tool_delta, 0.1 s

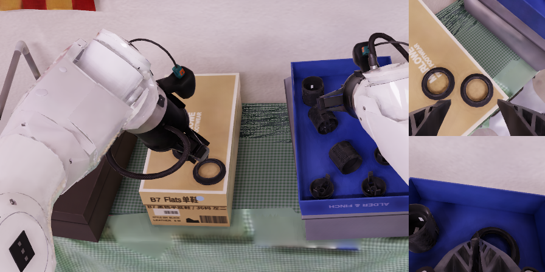R 135 828 725, -12 68 72, 99 1 15, 2. L -129 772 592, 30 93 24, 69 -4 -72, 57. Camera 957, -11 78 62, 99 14 0

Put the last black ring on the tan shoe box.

R502500498500500500498 L500500500500500500501
